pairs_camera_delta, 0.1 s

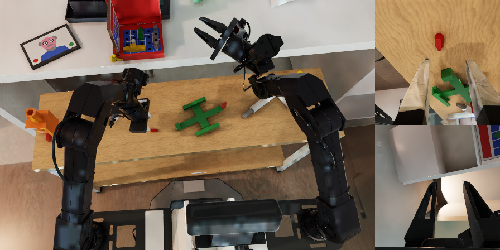R 37 -267 700, -85 -53 -5, -39 56 73, 31. L -136 -5 905, 25 36 90, 6 -93 36, 38. Camera 705, 0 -38 -93

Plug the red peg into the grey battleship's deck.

R: position x=+0 y=+0 z=+0 rotation rx=+0.1 ry=+0.0 rz=+0.0 grip=+1 | L: position x=-1 y=+1 z=+1 rotation rx=-0.5 ry=+0.4 rz=-0.5 grip=+1
